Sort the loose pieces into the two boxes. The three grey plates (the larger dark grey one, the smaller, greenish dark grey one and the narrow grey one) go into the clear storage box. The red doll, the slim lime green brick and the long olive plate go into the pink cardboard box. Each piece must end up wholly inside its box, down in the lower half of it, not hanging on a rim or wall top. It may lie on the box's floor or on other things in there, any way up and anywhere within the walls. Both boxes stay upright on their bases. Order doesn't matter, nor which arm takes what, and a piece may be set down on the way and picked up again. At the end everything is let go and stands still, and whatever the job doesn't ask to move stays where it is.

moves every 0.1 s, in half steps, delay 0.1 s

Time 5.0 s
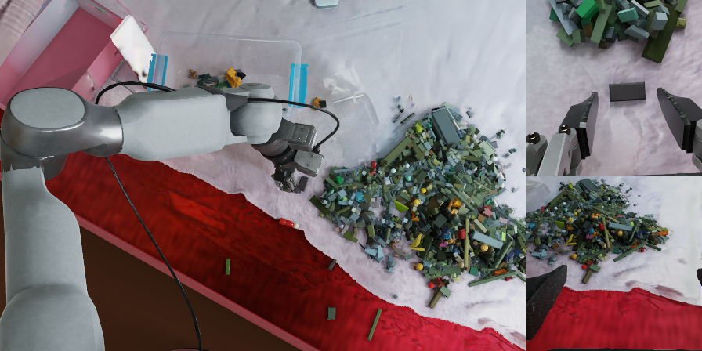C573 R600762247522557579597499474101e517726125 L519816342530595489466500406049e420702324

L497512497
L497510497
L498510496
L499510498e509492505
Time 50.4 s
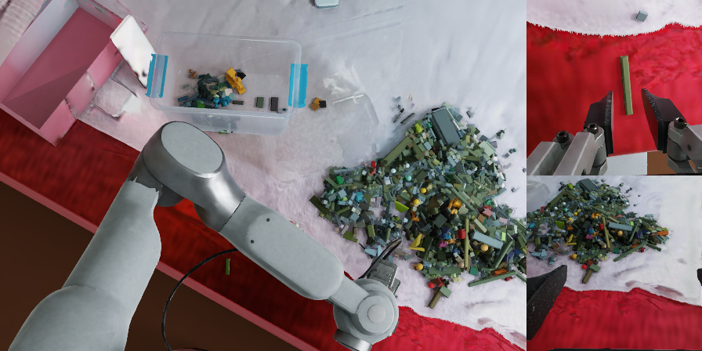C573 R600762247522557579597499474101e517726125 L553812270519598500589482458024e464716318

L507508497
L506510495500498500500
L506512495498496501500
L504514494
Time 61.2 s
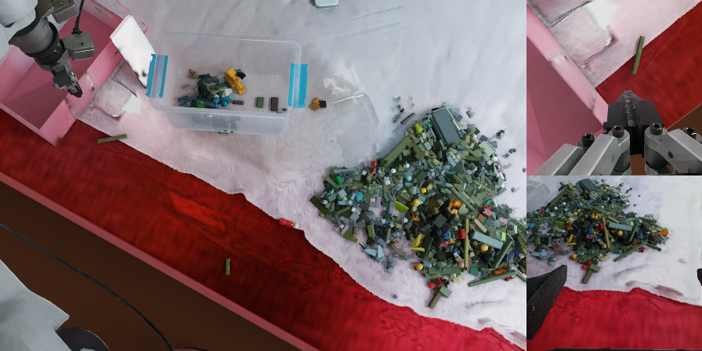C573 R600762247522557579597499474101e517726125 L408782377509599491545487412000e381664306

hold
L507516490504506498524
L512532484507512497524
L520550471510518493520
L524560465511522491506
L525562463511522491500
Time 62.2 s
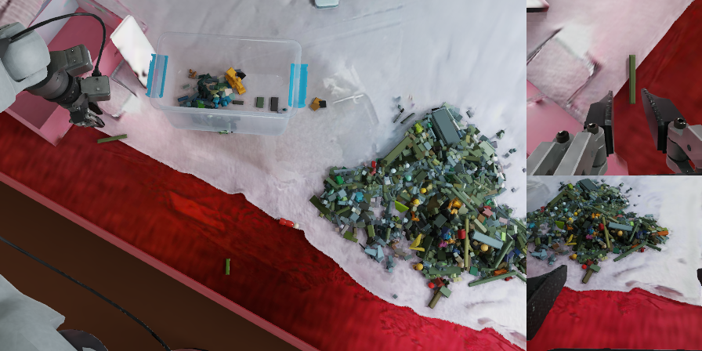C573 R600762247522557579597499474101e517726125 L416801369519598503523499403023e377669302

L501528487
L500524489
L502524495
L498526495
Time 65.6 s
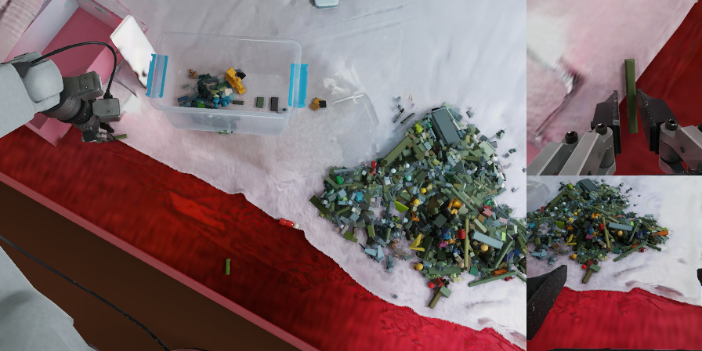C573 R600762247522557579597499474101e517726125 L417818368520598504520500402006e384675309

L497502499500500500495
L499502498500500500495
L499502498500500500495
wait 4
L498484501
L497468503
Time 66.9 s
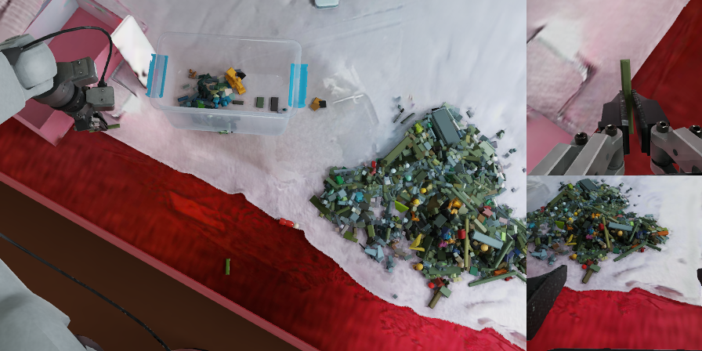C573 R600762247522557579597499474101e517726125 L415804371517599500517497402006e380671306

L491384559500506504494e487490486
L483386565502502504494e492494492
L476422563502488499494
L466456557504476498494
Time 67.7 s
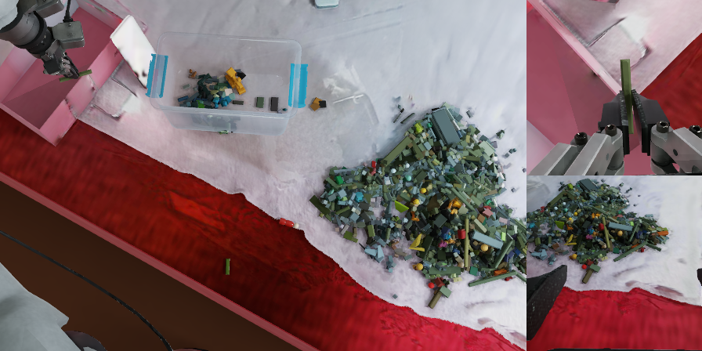C573 R600762247522557579597499474101e517726125 L403784390516599505540498408006e380669306

L447520539505464498494e504522505
L445526540505464498494e505526506
L453542532503468497494
L455554527502472499494
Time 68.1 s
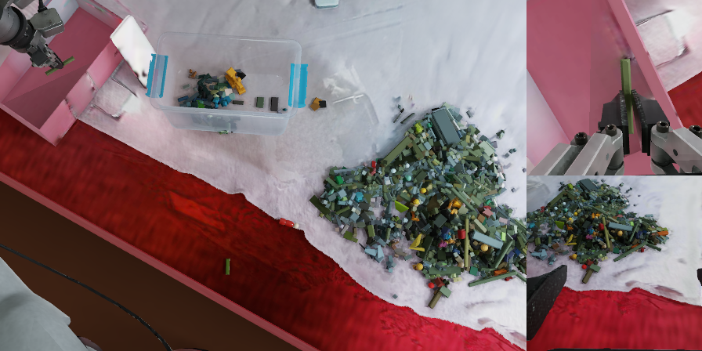C573 R600762247522557579597499474101e517726125 L394789398517598512562499421006e382674308

L470564516503484501494
L478568510501492502494
L486568502
L490560502
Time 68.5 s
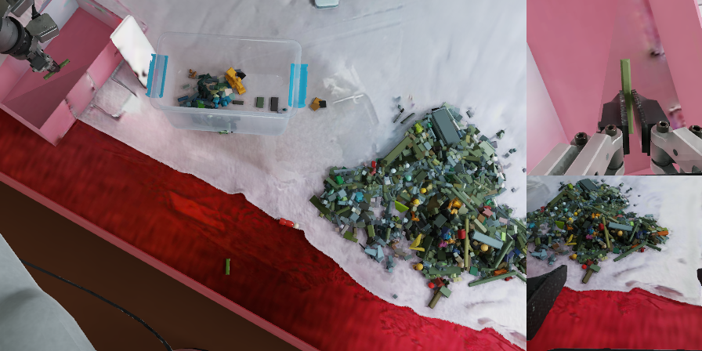C573 R600762247522557579597499474101e517726125 L390802400516598514567499426006e388681312

L489546500
L494536501
L496528502
L498524501
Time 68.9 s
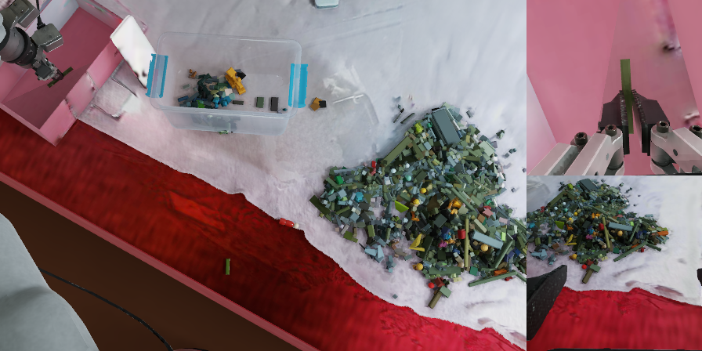C573 R600762247522557579597499474101e517726125 L389810400516598514568500426006e392687315

L498520501
L501516502
L501514502
L501512502
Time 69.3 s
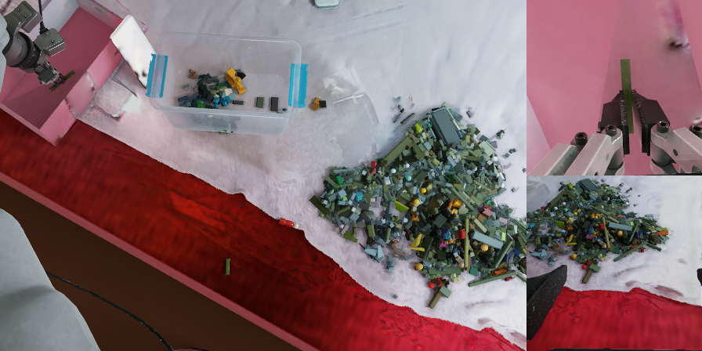C573 R600762247522557579597499474101e517726125 L389814400515598514568500426006e395690316

L501512502
L501508502
L503506501
L501502502502500499514
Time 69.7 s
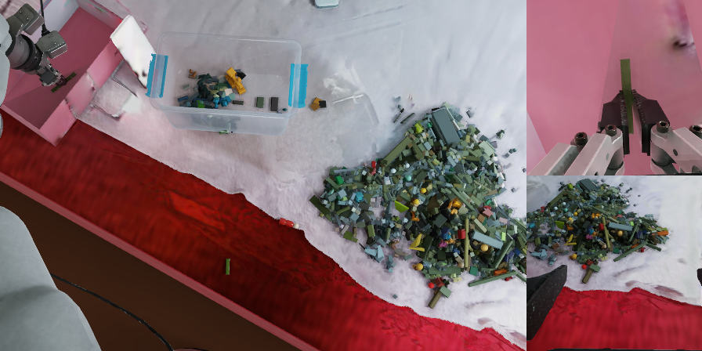C573 R600762247522557579597499474101e517726125 L388816400515598514568500426006e396692316

L503502501502500499513
L504500500499500498510
hold
hold
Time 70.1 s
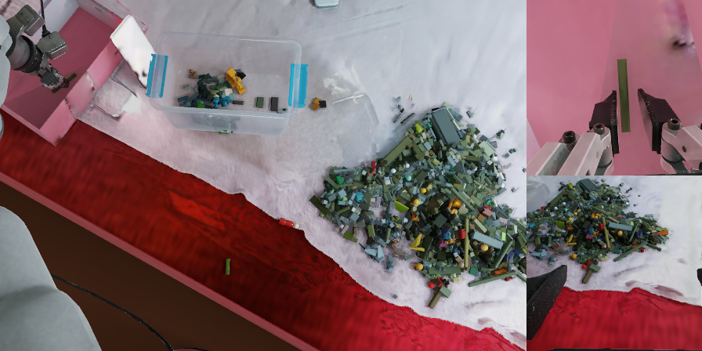C573 R600762247522557579597499474101e517726125 L389816400516598514568500426018e396692316

hold
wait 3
L499482498
L498464496500502500500
L495440494496508502500
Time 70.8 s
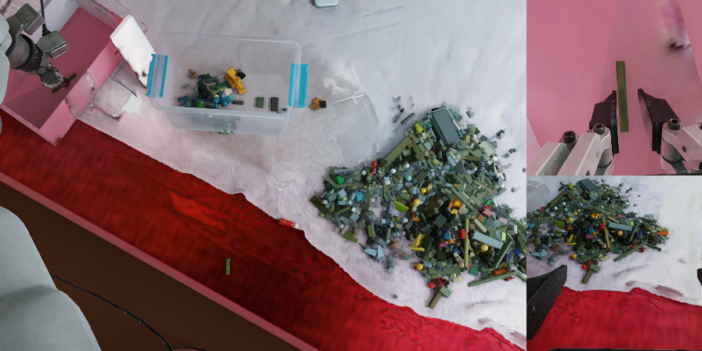C573 R600762247522557579597499474101e517726125 L389813400516598514567499426018e395690316

L496428486492514501500
L499418483489520500506
L496416476486524502506
L501424478487526501505
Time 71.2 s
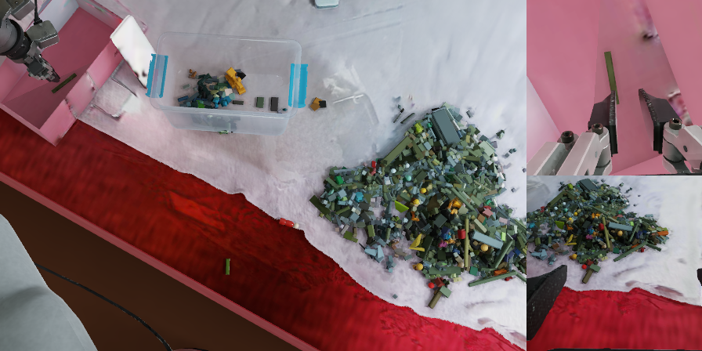C573 R600762247522557579597499474101e517726125 L388798395516599503556493418022e391681315

L508434479489528500500
L515446476491530500500
L523450477493530499500e490480491
L537456470492532497500e484478488
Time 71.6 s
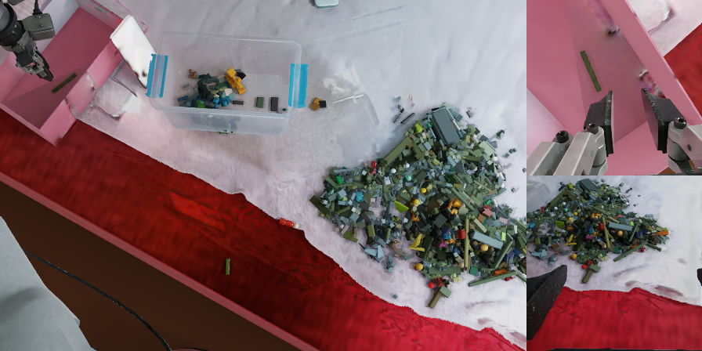C573 R600762247522557579597499474101e517726125 L390787390514599492538487408024e390675315

L555458471495532494500
L562468468496526495500
L560476462497520497500
L559488456497514499500
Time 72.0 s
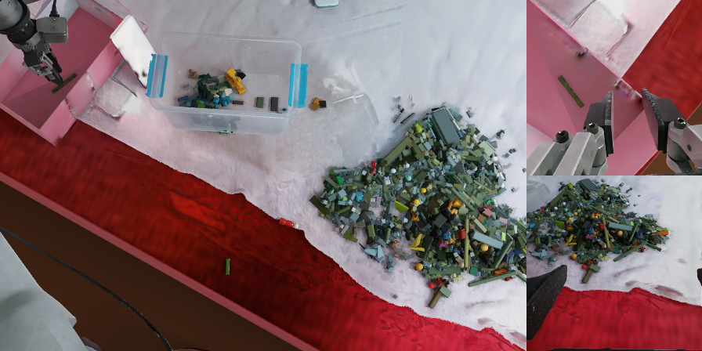C573 R600762247522557579597499474101e517726125 L401780384515598486520483403024e387671312

L562494457498510501500
L564498456498506501500
L564500456
L559502456500504500500
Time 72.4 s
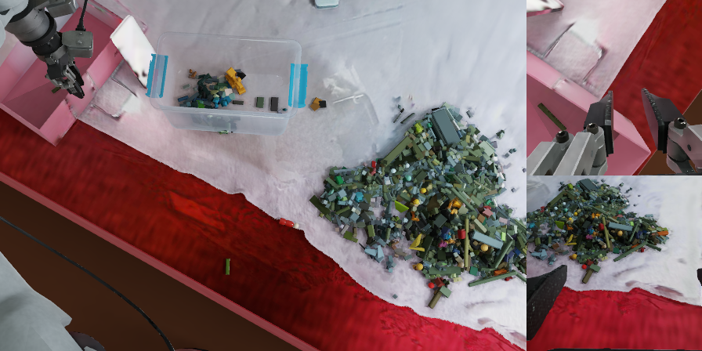C573 R600762247522557579597499474101e517726125 L413779376514598485517483403024e382668308

L559502456
L560500458
L559500456500504500500
L558500459
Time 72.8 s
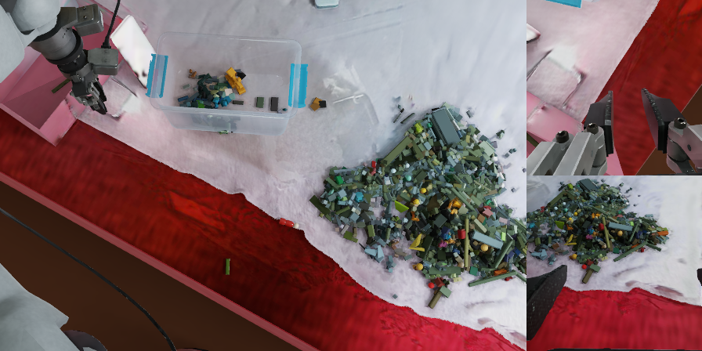C573 R600762247522557579597499474101e517726125 L424780367513598485516483403024e380668305

L561500460500506500500
L561498460
L563498459
L563500459
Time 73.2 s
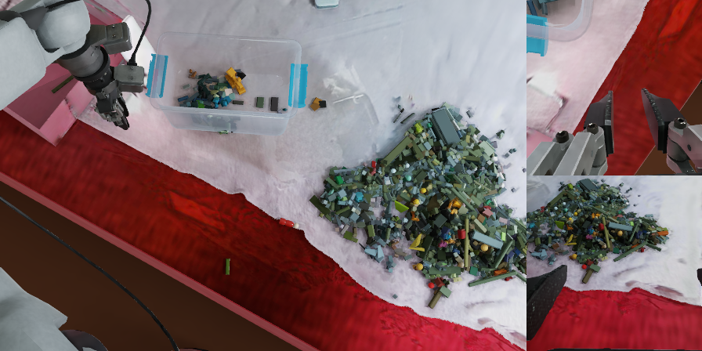C573 R600762247522557579597499474101e517726125 L436780360513598484514483402024e379668304

L560500458500504500500
L559500456
L561502455
L558504454
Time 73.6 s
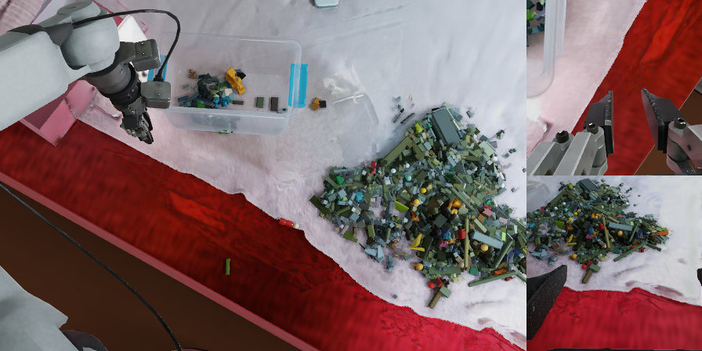C573 R600762247522557579597499474101e517726125 L448780352513598485513483402024e381666306

L556506453
L545508454500494504500e551418530
L539514450502486504500e551424526
L525522447504478505500
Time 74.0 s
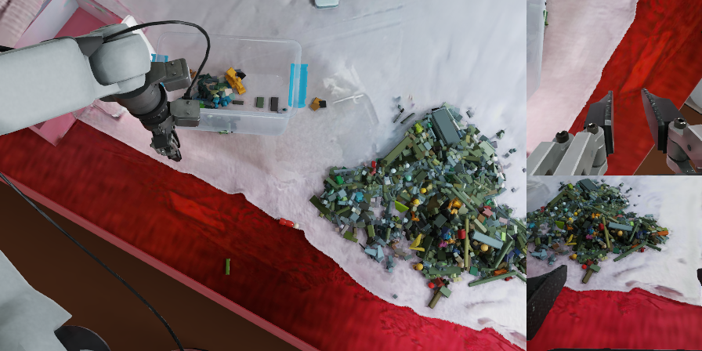C573 R600762247522557579597499474101e517726125 L460782344515598486519484403024e387657310

L520526443503470503500
L519528444503468501500e504488500
L515526450503468501500e497500499
L513528450503468501500
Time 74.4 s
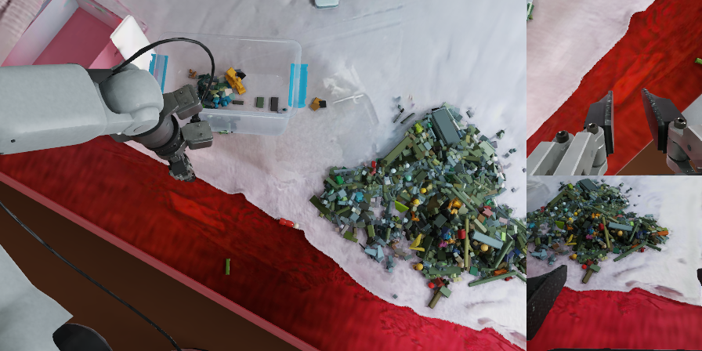C573 R600762247522557579597499474101e517726125 L465787334517598495544488411024e389653310

L515528450503466501500
L518528446503466501500e509506509
L520526447504466500500e523496518
L513530446503468503500
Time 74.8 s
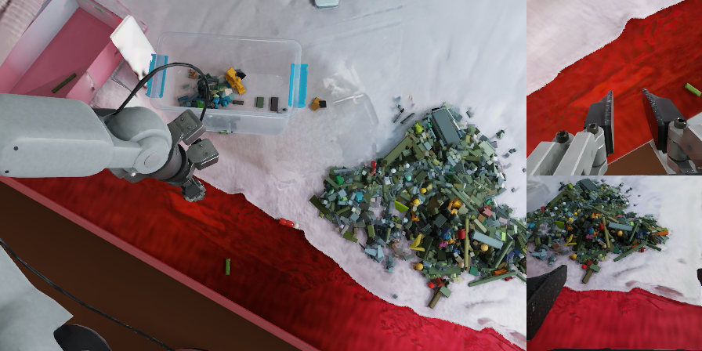C573 R600762247522557579597499474101e517726125 L469791328518598503564490424024e390655312

L510532443501468502500
L516530447501468502500
L518528448502466504500
L518528448503468503500
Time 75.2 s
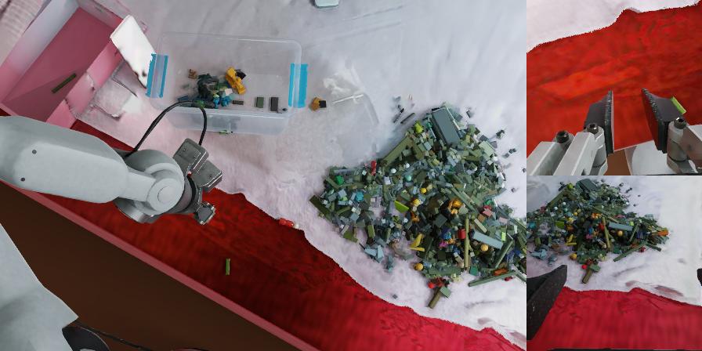C573 R600762247522557579597499474101e517726125 L471797319515598509582493443024e395659316

L518528446503468501500
L517528444501466502500
L519528445502468504500
L520528447502468504500
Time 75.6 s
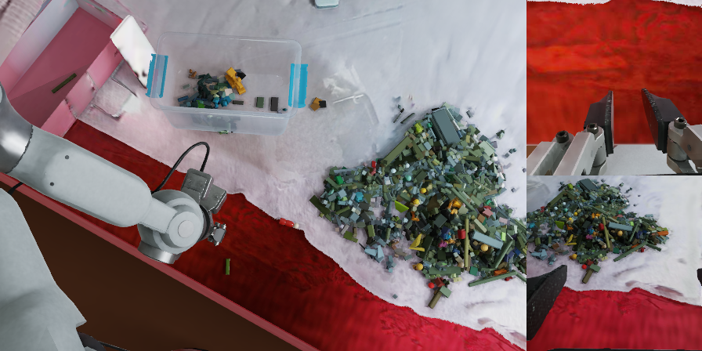C573 R600762247522557579597499474101e517726125 L475803310509598517595496468024e406669323

L520530447500468504500e548570525
L518532452499470503500e542572516
L517530460500476500500
L511528471501480502500
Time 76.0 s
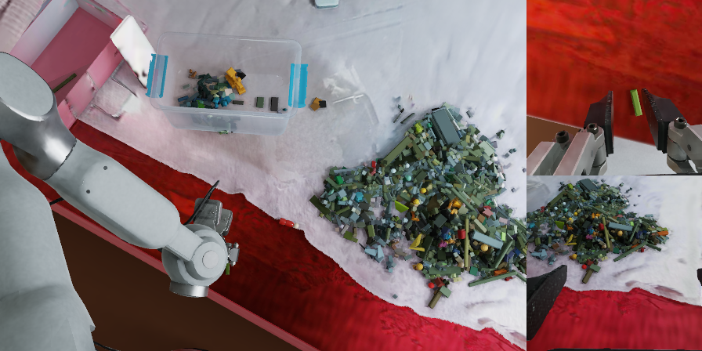C573 R600762247522557579597499474101e517726125 L478808303505598519599498487024e414678327

L507520482501488502500
L506518489501492502500e500540496
L501516493501494502500e492540492
L503518492498492501500
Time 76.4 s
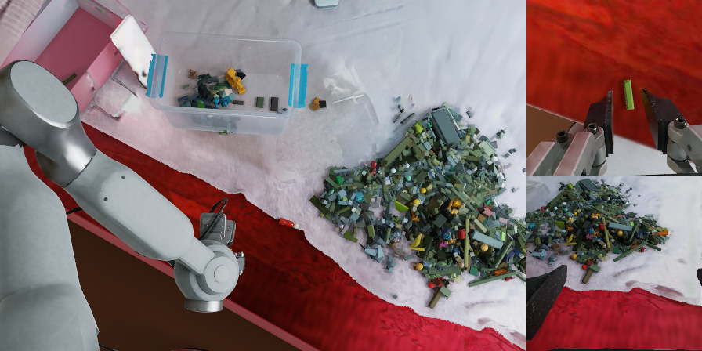C573 R600762247522557579597499474101e517726125 L480811300502598519600499494024e417685328

L502516495500494500500
L503514497501494502500
L502514495e494532492
L503514497500496500500e486534489
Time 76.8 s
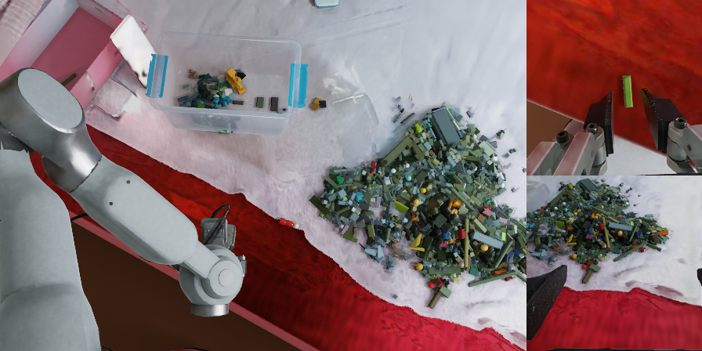C573 R600762247522557579597499474101e517726125 L480814299501598520600500497024e417690327

L499510494
L499504498
L499502503
hold
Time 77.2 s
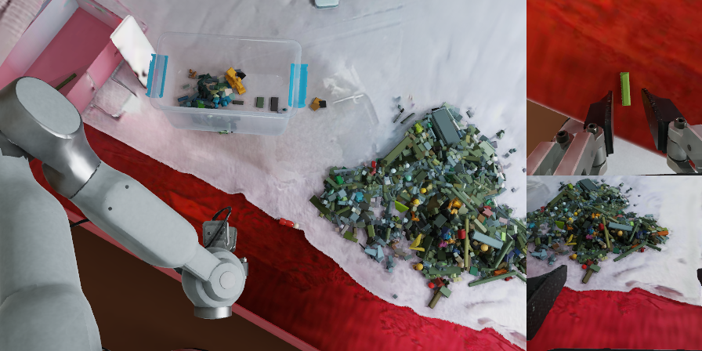C573 R600762247522557579597499474101e517726125 L480815298501598519600499499024e416693326

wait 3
L500506500
L499512498
L499514498
L499514498e489526490
L500514500e484530488
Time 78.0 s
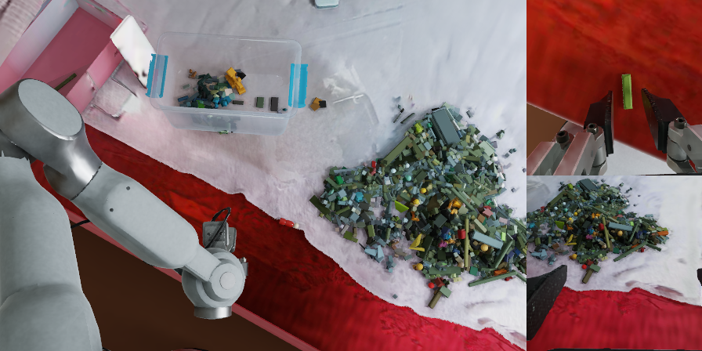C573 R600762247522557579597499474101e517726125 L480817298501598520600499499024e416695325

L498510496
L502508499
L500506500
L500506500e489520490
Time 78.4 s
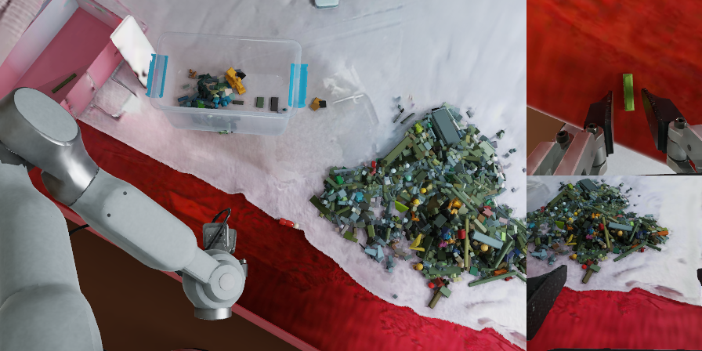C573 R600762247522557579597499474101e517726125 L480819298501598520600500499024e413698323

L504506498e485524487
L499508498
L500508500
L497510499
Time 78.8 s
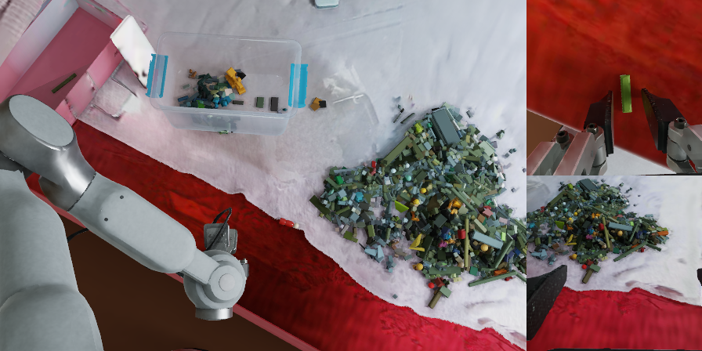C573 R600762247522557579597499474101e517726125 L480820298501598519600499499024e412700322

L500500500
hold
L500500500
hold
L500502500500500500476
L500504500500500500476
L499504498500500500485
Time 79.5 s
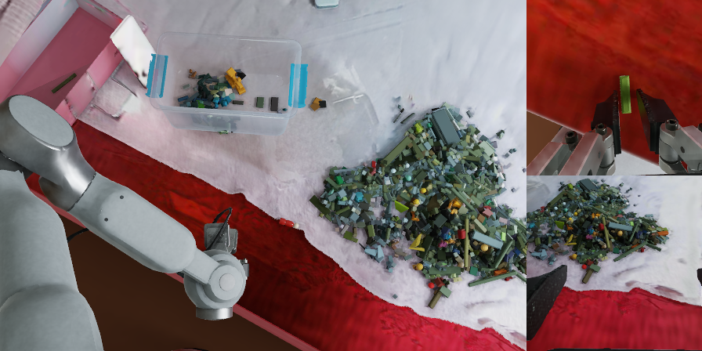C573 R600762247522557579597499474101e517726125 L481820298501598520600499499006e412701322

L499502498500500500495e493508494
L499502498500500500495e493506494
L500502496500500500495
hold
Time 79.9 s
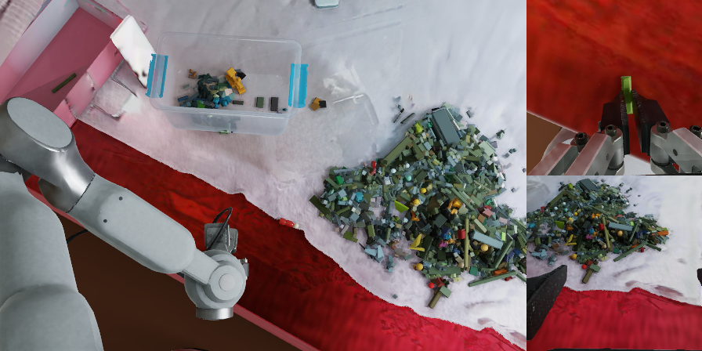C573 R600762247522557579597499474101e517726125 L481820298501598520600499500006e411701322

hold
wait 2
L498484501499506498495
L496466506499510498495
L495456518499520498495
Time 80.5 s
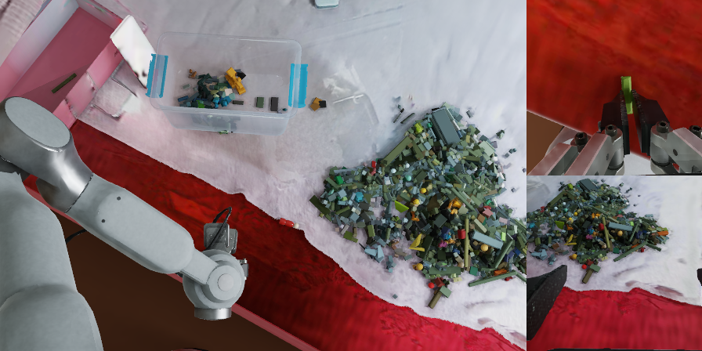C573 R600762247522557579597499474101e517726125 L480817299502598519600499496006e409699321

L495454524498528496495e449458488
L491462530500532496495e439458481
L494468531500532496495
L494472531500534496495
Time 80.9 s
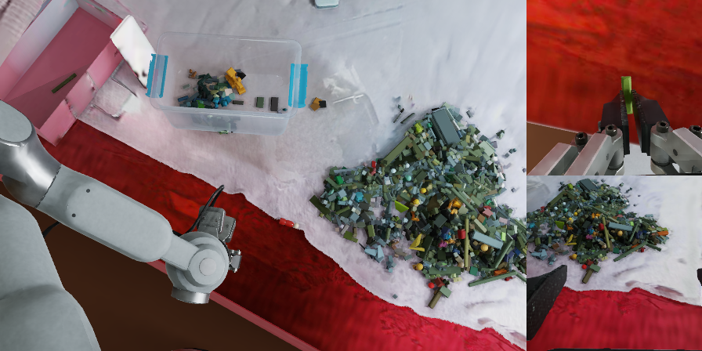C573 R600762247522557579597499474101e517726125 L479810304508598517596497474006e399690318

L490474533500534496495
L488476532498534496495
L489476534498534496495
L488476538500534496495e449472464
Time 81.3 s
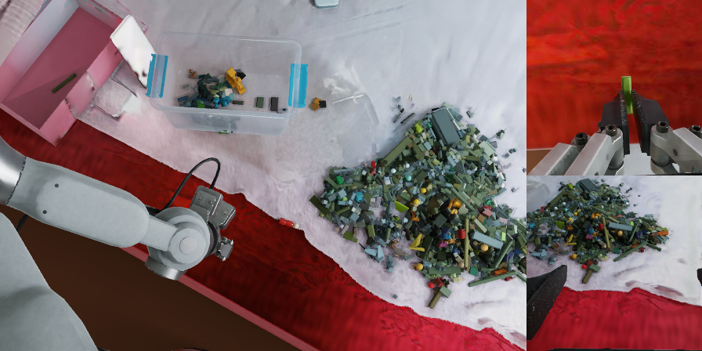C573 R600762247522557579597499474101e517726125 L477806309515598513586493449006e390683314

L487476539500534496495e453478464
L488476538498534496495
L490474542498534496495
L490476542499534498495
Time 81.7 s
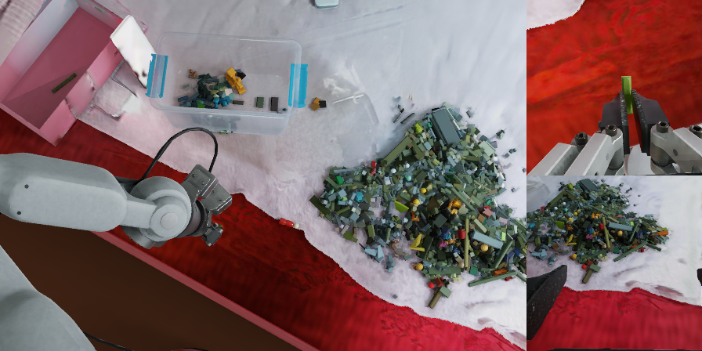C573 R600762247522557579597499474101e517726125 L474801315520598505567490426006e382678307

L487476541499532498495
L489476540498534496495
L488476542498534496495
L488476542499532498495
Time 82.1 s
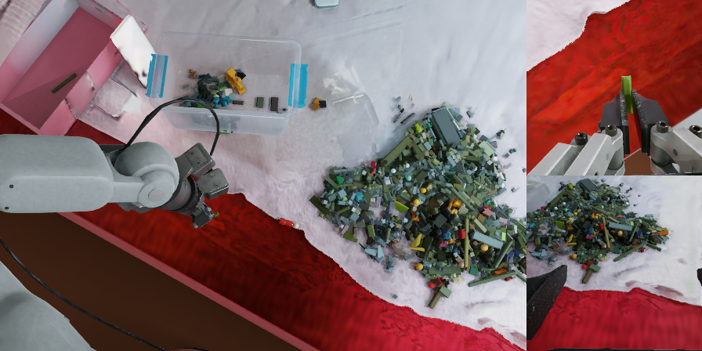C573 R600762247522557579597499474101e517726125 L473797321523597498548487414006e380673306

L486476541500534500495
L485476540498534501495
L482478539498534501495
L473476547498534501495
